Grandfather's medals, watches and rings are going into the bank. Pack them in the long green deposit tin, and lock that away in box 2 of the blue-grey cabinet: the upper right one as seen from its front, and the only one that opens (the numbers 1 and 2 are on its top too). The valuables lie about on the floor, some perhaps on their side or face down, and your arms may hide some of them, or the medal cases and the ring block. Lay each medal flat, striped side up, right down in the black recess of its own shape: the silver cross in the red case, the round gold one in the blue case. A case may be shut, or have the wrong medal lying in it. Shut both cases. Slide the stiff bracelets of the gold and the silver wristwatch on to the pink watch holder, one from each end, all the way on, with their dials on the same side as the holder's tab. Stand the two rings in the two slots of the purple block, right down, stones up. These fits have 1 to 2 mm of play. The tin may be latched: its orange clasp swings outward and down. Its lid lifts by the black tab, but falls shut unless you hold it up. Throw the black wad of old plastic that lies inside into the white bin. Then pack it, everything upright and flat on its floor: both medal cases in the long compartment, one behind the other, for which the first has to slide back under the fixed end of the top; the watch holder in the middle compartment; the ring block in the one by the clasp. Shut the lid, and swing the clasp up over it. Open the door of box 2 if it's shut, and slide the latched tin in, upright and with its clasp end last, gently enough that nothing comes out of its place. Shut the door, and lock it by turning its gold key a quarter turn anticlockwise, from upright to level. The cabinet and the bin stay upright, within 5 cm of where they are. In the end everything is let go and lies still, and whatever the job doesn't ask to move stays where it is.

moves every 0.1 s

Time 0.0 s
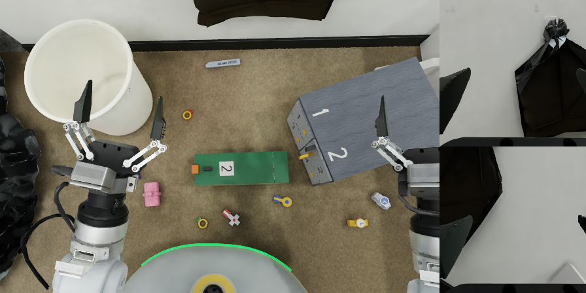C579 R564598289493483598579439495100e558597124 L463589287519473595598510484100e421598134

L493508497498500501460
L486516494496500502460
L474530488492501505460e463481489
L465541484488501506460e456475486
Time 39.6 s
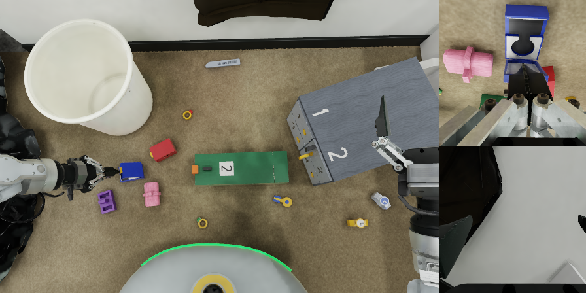C579 R564598289493483598579439495100e558597124 L413698273555583506480507598000e376551223

L532490511
L531495511
L525500508
L519501506
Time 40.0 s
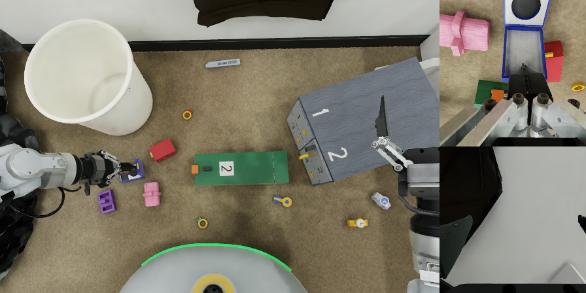C579 R564598289493483598579439495100e558597124 L424697275555583506481506598000e377550225

L501499502
L488495498
L473492494
L465490492
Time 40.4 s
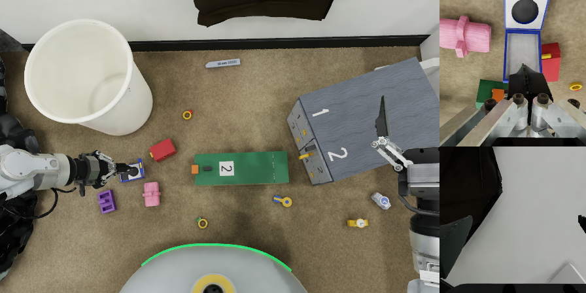C579 R564598289493483598579439495100e558597124 L419695274556583506481507598000e376549224

L469491493
L477493496
L489496499
L495499501
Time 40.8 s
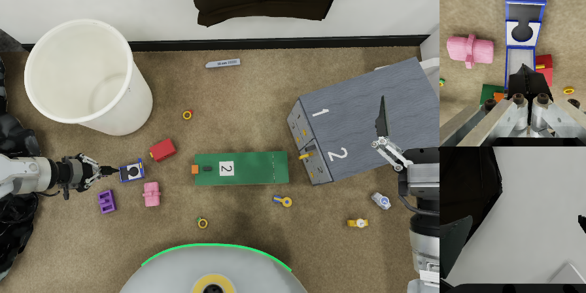C579 R564598289493483598579439495100e558597124 L412693273556583506480506598000e373546221

L498499501
L498499501
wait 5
L508497498500494500538
L516494497499488500538
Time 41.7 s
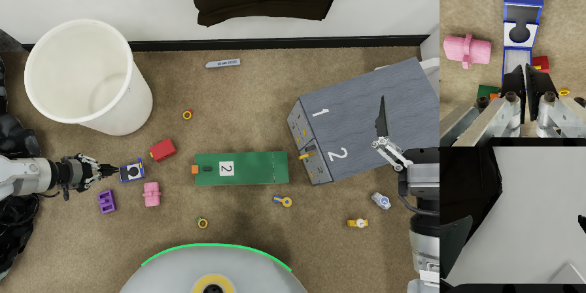C579 R564598289493483598579439495100e558597124 L412693272554584509474506596017e372545220

L535488494498479498530
L548484495498472498511
L562485489496469497500
L570488487495467496500
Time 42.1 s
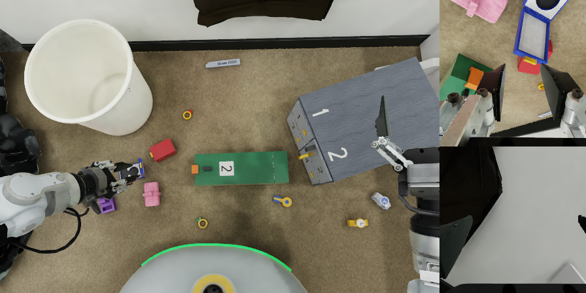C579 R564598289493483598579439495100e558597124 L425689270547584527440508580037e368543216

L573493485493467496500
L576496485493468496500
L576498487492468496500e524546508
L575500486491468495500e531552508
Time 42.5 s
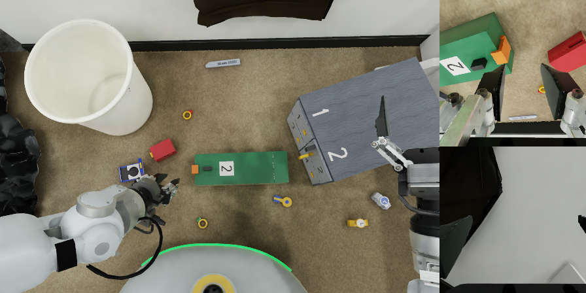C579 R564598289493483598579439495100e558597124 L454687262529587540407516533037e377559219

L572501489491467494500
L569503489490467494500
L565504490489468495500
L562506490489468495500
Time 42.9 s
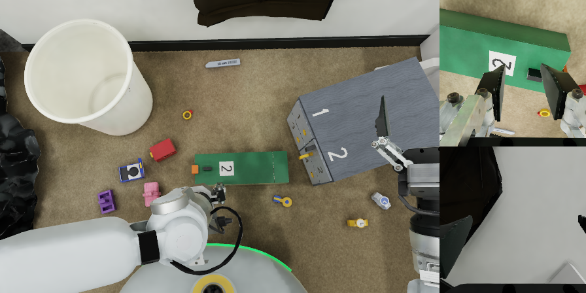C579 R564598289493483598579439495100e558597124 L482688256515592537404523482037e396578223

L559507491488467494500e553544496
L556509490486467494500e553540491
L552511490486467493500
L549512491486467493500
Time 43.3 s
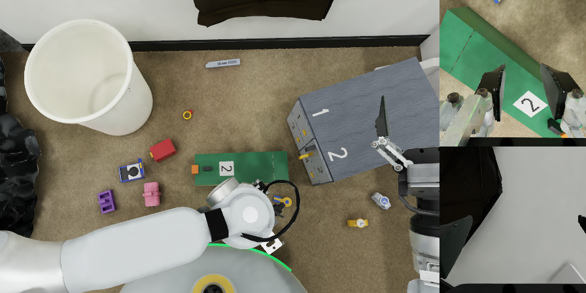C579 R564598289493483598579439495100e558597124 L503690251509596527422524441037e415592221

L542515490485468493500
L539516491485469493500
L528518492487473494500
L522517493488477495500e530517477
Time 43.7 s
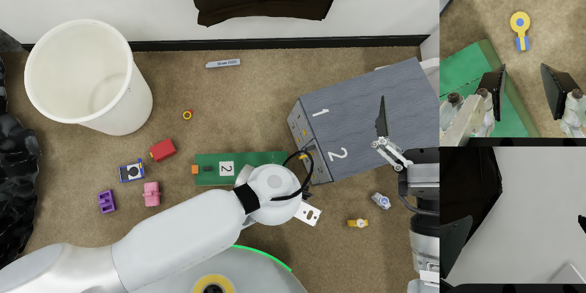C579 R564598289493483598579439495100e558597124 L522695248510599510460513409037e431600214

L513515494491483497500e522513480
L510511494494488497500
L504506496497494498500
L501503496
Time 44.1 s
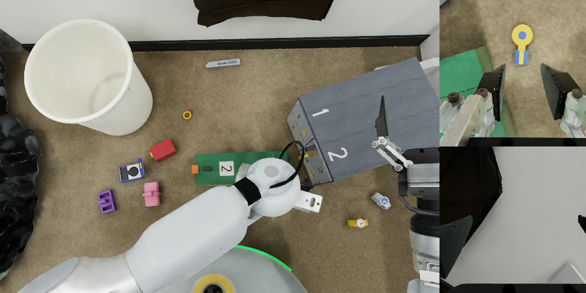C579 R564598289493483598579439495100e558597124 L525698247512599505473508404037e437603209

L502501497
L502501497
L502501497
L502500497
L501500498
hold
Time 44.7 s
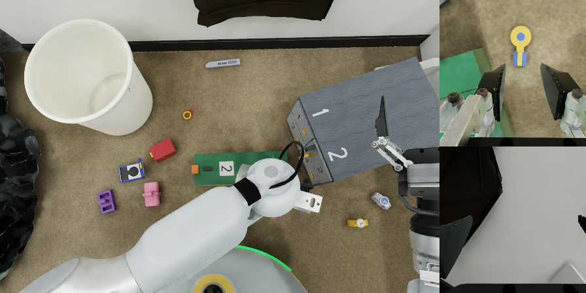C579 R564598289493483598579439495100e558597124 L525699246512599504473507404037e437603208

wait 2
L500510500499501500500
L499520501
L497529502500501501500
L497534501
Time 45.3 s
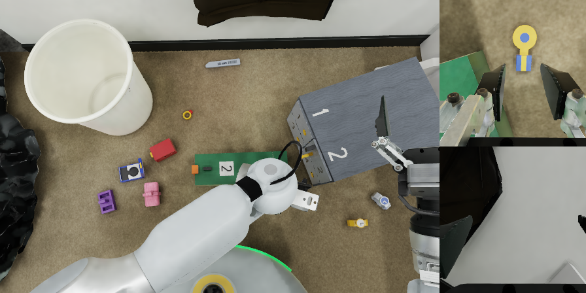C579 R564598289493483598579439495100e558597124 L526707247513599504472508404037e440604208

L498528498
L497520498
L499509499
L499503499
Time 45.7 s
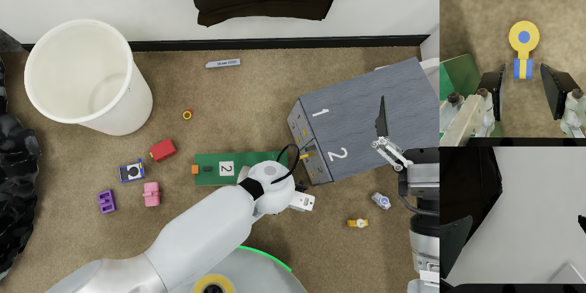C579 R564598289493483598579439495100e558597124 L525713247512599503472507404037e444604207

hold
hold
L500500501500501500470
L500500501500501500470
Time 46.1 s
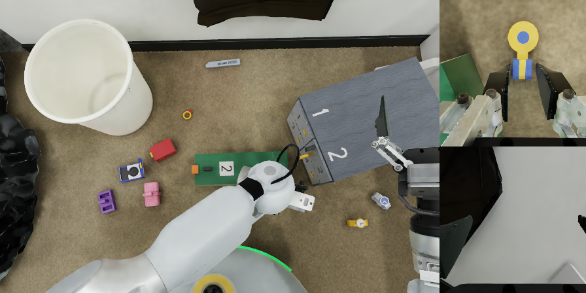C579 R564598289493483598579439495100e558597124 L525714246512599503472507404023e444604207

L500500501500500500480
L500499501500500500492
L500499501500500500492
L500500501500501500492
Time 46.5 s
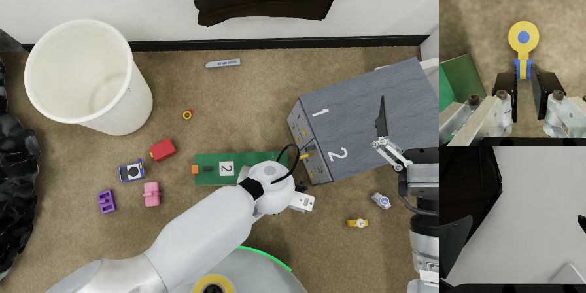C579 R564598289493483598579439495100e558597124 L525714246512599503472506404017e444604207

hold
hold
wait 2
L500490500
L500480500
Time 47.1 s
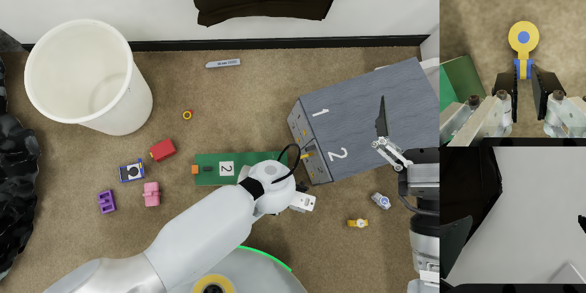C579 R564598289493483598579439495100e558597124 L526712246512599502471506404017e444604208

L492474503
L483472503
L462474504501499500490
L448475504
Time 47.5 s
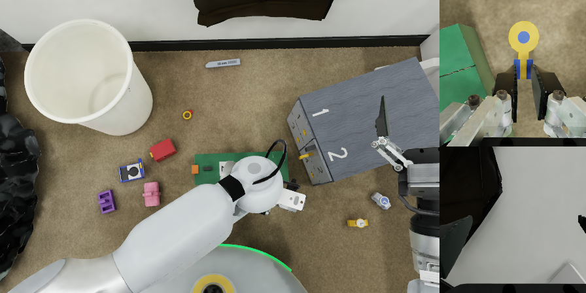C579 R564598289493483598579439495100e558597124 L515700247512599503471506404017e430602208

L437482503500498500490
L436486501
L434489501499497500490
L433491501499496500490
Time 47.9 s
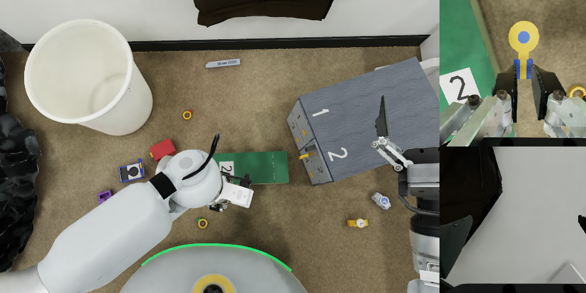C579 R564598289493483598579439495100e558597124 L489695249512599502474505403017e408598203

L433493502500496500490e459488474
L432494501500496500490e463486473
L431496501500494500490
L430497502500494501490
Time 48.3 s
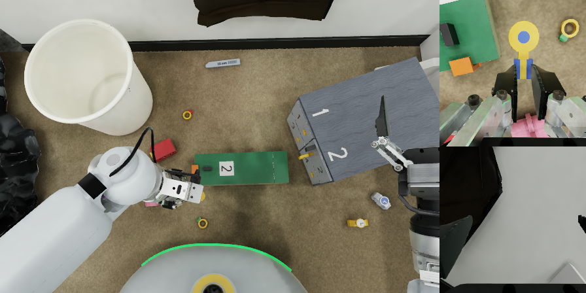C579 R564598289493483598579439495100e558597124 L462693251512599502480504402017e392591195

L430498503500493501490
L431499504500492500490
L429502506500490501490
L427505507500489501490
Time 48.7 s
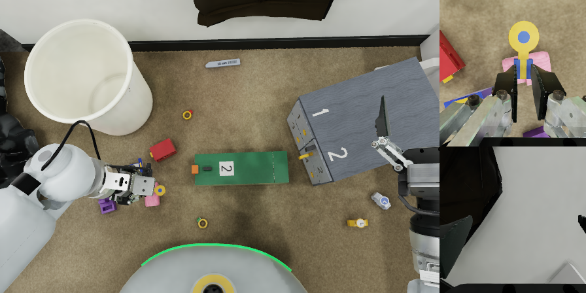C579 R564598289493483598579439495100e558597124 L436692255513599504492505400017e382584189

L432511512501486501490
L435517517501484502490
L455524519500485501490
L470528521501485502490
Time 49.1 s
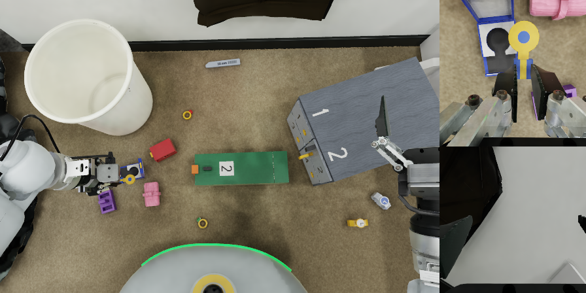C579 R564598289493483598579439495100e558597124 L415700263510599507512506401017e381583189

L488523518501489501490
L492518511500492500490
L494509507501496500490
L496502503
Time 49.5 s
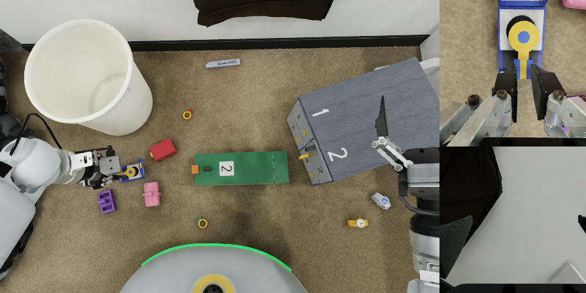C579 R564598289493483598579439495100e558597124 L413706267509599509521507402017e385587191

L498500501
hold
hold
hold
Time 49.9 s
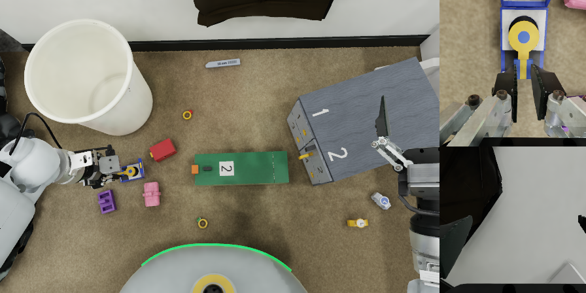C579 R564598289493483598579439495100e558597124 L413706268509599509521507403017e385587191

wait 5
L502501501
L505503501
L505503501
L504504501
L501505501
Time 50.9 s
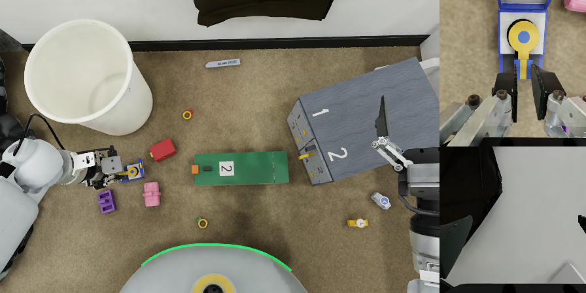C579 R564598289493483598579439495100e558597124 L414708267509599509521507403017e386588191

L501505502
L501503502
L500500500
L500500500
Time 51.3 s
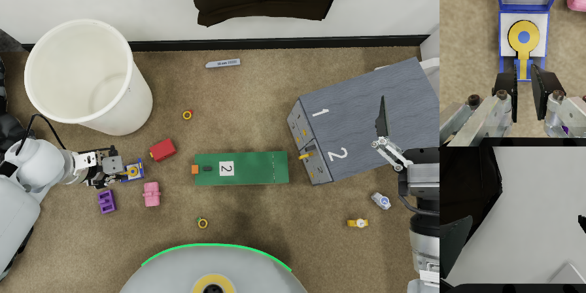C579 R564598289493483598579439495100e558597124 L414708268509599509521507403017e387588192

hold
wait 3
L500500500500500500516
L501500500500500500516
L501500500500500500512
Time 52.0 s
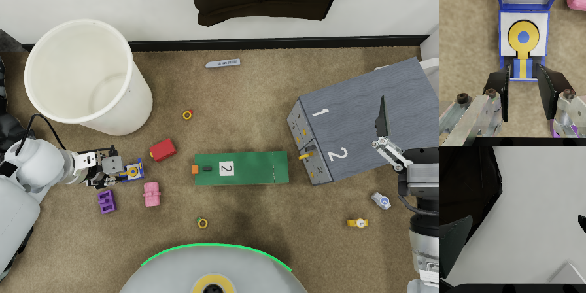C579 R564598289493483598579439495100e558597124 L414708268509599509521507403030e387588192

hold
hold
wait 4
L499492500
L498483500
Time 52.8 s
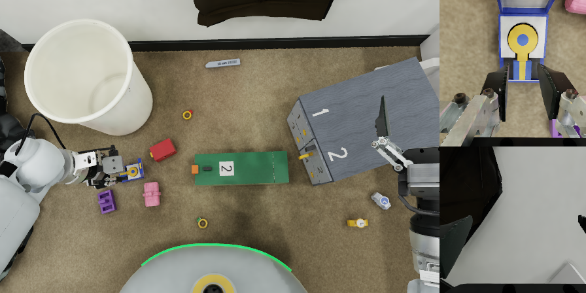C579 R564598289493483598579439495100e558597124 L415707268509599509521507403031e386587192

L497480500
L497482500
L499490499
L498497499
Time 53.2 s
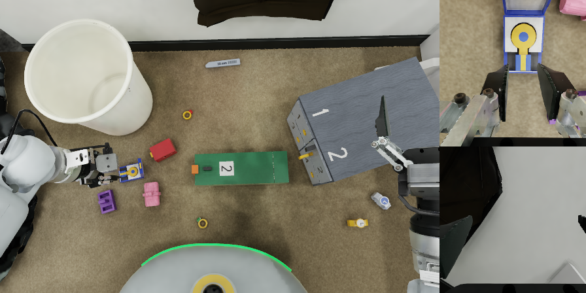C579 R564598289493483598579439495100e558597124 L414701268509599510521508403031e383585190

L499500498
L499500498
hold
hold
hold
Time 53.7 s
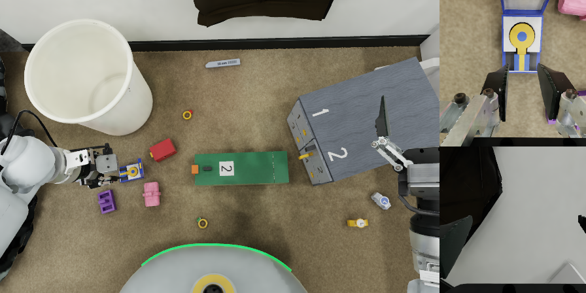C579 R564598289493483598579439495100e558597124 L414701268509599509521507403031e383585190

hold
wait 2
L507493505499501498500
L514487509497502497500
L528475520498502496500
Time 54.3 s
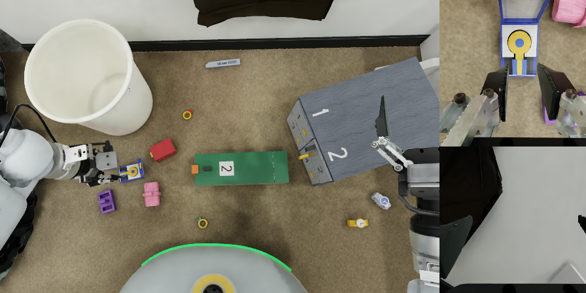C579 R564598289493483598579439495100e558597124 L417697269511599505520503402031e384585192

L541467524498502495500
L553477521500501499500
L557490517503499504500
L545512503502501510500
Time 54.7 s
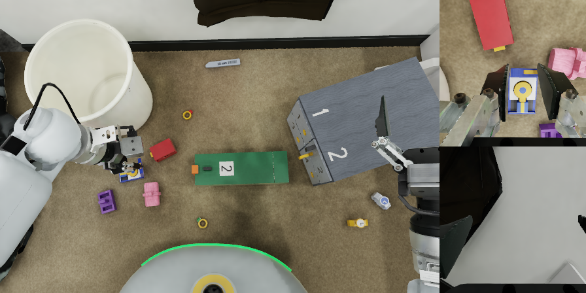C579 R564598289493483598579439495100e558597124 L435691274508600506522504402031e389588198

L526526498500502514500
L511522496499501512500
L505513498500500509500
L492502500500499505500e507506497
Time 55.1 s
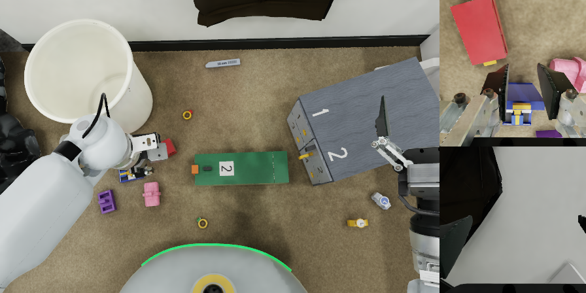C579 R564598289493483598579439495100e558597124 L439699272493600505521507402031e395592201

L488495499e501504491
L476490496
L466487493
L461495491
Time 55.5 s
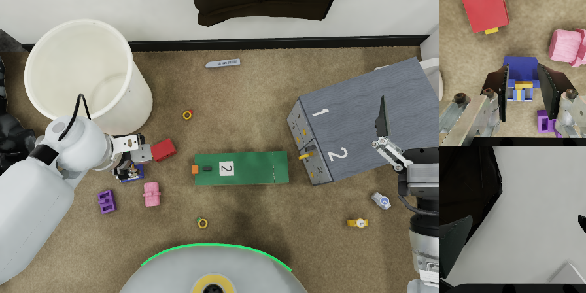C579 R564598289493483598579439495100e558597124 L428695271492600505521507402031e391590196

L462504491
L467516491
L469523492e503505490
L480522493e507508493
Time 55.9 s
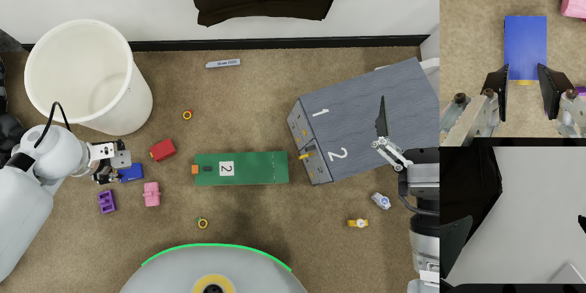C579 R564598289493483598579439495100e558597124 L416701268492600505520507402031e389589193

L490518495
L497509499
L499504500
hold
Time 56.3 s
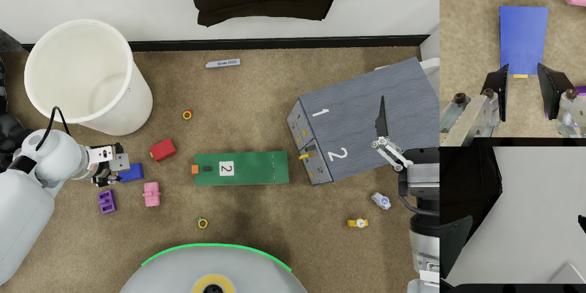C579 R564598289493483598579439495100e558597124 L414704267492600505521506402031e390590192

hold
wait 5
L500489501
L500479501
L503480498503513503500
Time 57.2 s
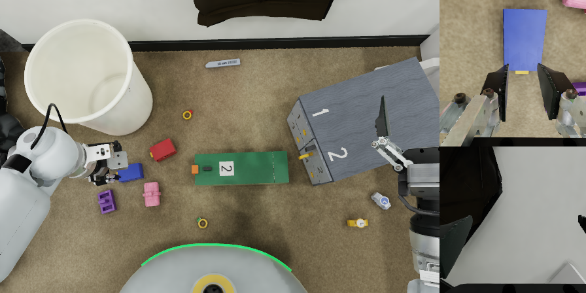C579 R564598289493483598579439495100e558597124 L414700268491599507517508402031e388589191

L507486493504525505500
L516491486503531505500
L517491485504533506500
L519491483504534506500
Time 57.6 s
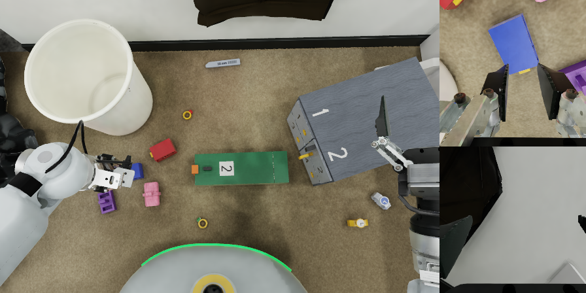C579 R564598289493483598579439495100e558597124 L417695264489598518473515405031e381584189

L522492480503535506500
L523493480504534506500
L523493479504534506500
L522494478503534506500
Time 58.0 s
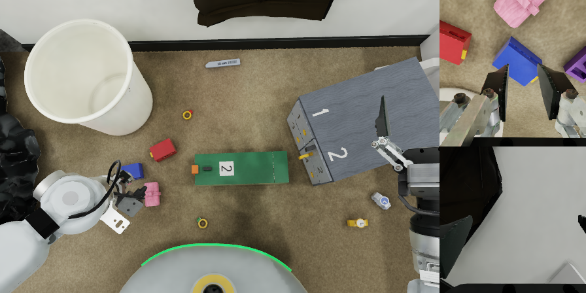C579 R564598289493483598579439495100e558597124 L423692258491595531429516431031e376578187

L522495479503534506500
L520496480503533506500
L519496482503532506500
L515498487503527506500e495494497
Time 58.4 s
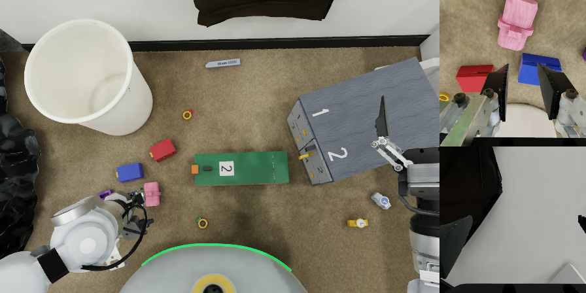C579 R564598289493483598579439495100e558597124 L428691252499592539404511473031e372573187

L511501489503522505500e497496497
L507503490501515503500
L503504491500510502500
L501501497500505501500
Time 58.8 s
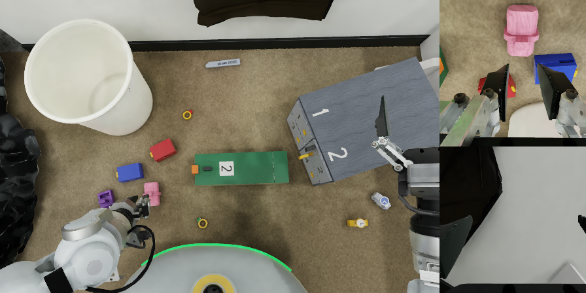C579 R564598289493483598579439495100e558597124 L430691250504591541401507492031e371572186

L499500498
hold
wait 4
L500509501
L500519503
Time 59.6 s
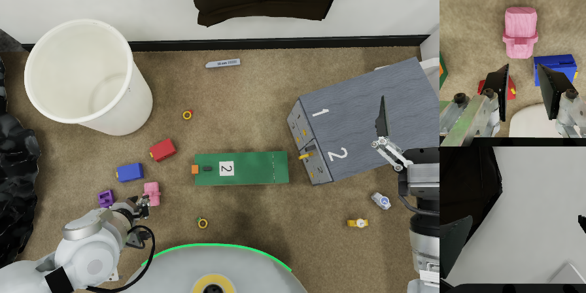C579 R564598289493483598579439495100e558597124 L430693250504591541400507494031e372573187

L500528504
L498532505500499500500
L498527504
L497519503
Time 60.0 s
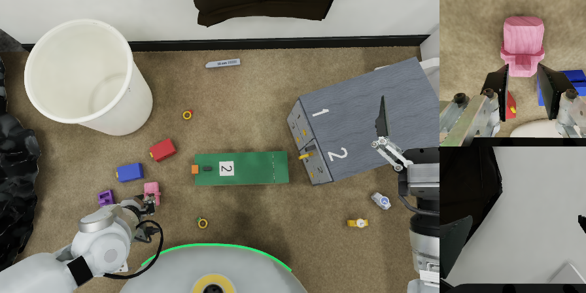C579 R564598289493483598579439495100e558597124 L430703251504591541401507493031e376578188

L499509503
L499503502
hold
hold
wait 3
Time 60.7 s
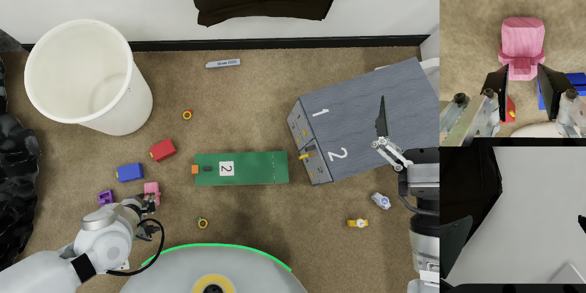C579 R564598289493483598579439495100e558597124 L430706252504591541401507493031e377579188

L501500500500500500476
L501500500500500500476
L500500500500500500484
L500500500500500500492
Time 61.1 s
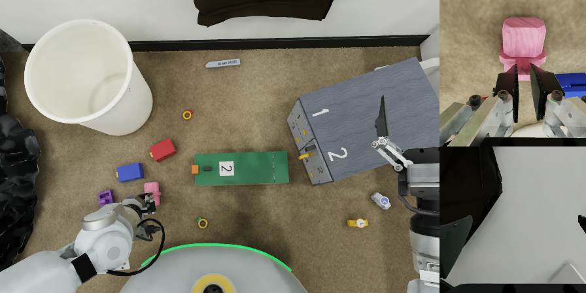C579 R564598289493483598579439495100e558597124 L430706252504591541401507493016e377579188

L500500500500500500492
L500500500500500500492
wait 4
L500491500
L500482500
L507474501500506500490
L514470501500511500490
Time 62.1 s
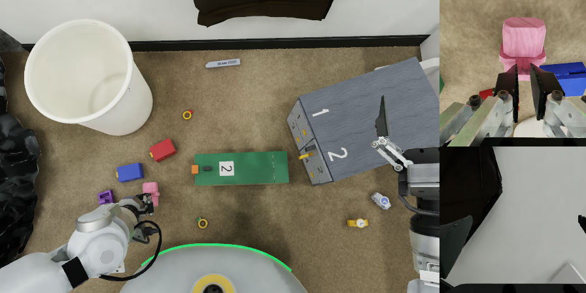C579 R564598289493483598579439495100e558597124 L431698252506591540400507498016e375576189

L532470501501521500490
L548473499501530500490
L560479497500533499490
L562483497500533499490
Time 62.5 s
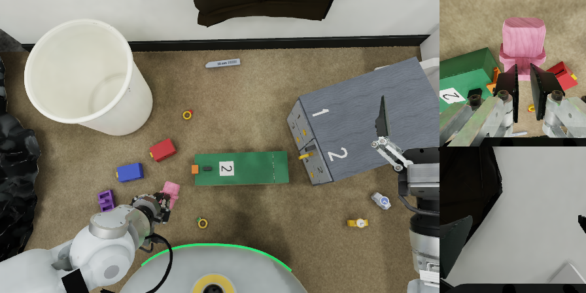C579 R564598289493483598579439495100e558597124 L446690252519591536406506534016e374573193

L564489498500534499490
L563494498500534499490
L560501498500533500490
L557506497500533500490
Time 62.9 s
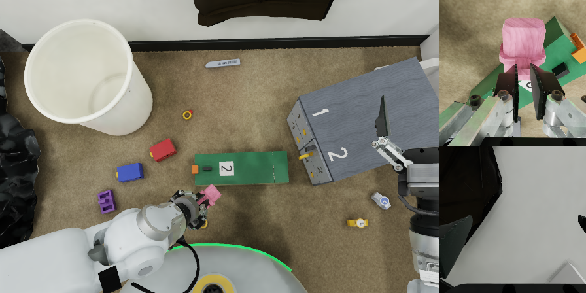C579 R564598289493483598579439495100e558597124 L475688251537591520439507579016e383576208

L558510494500533500490e533496558
L558513492501532500490e540493563
L556514491501531501490
L552516488500528502490
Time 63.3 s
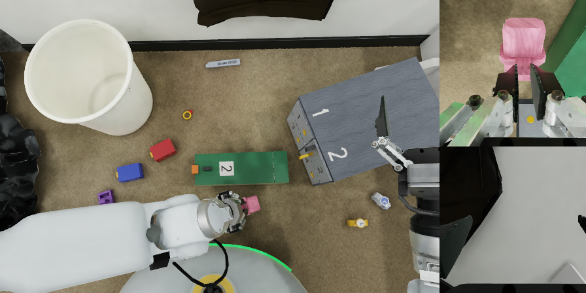C579 R564598289493483598579439495100e558597124 L501693247543590501481508598016e400576229

L543517489500524502490
L534518490501520502490e548493534
L516522496501511502490e534495522
L503525500501505501490
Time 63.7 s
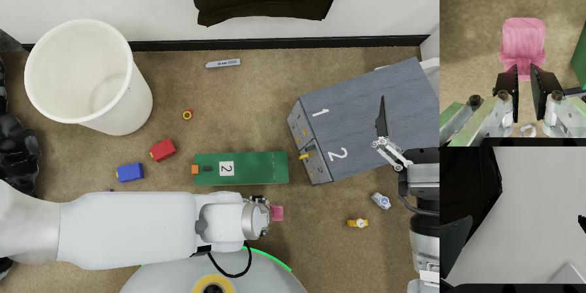C579 R564598289493483598579439495100e558597124 L515700244541591492504506600016e418576239

L495523501
L496517498
L500509496
L500504497
